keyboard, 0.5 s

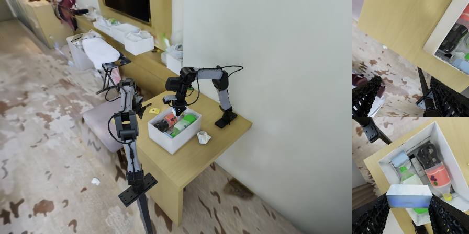R 3 802 924, -23 95 -19, -28 13 95, 63. L -255 820 911, -2 99 15, 96 6 -27, 93. Camera 1040, 0 67 74, 100 0 0

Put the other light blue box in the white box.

R> a27 f16 s47 i2 q13 j3 x2
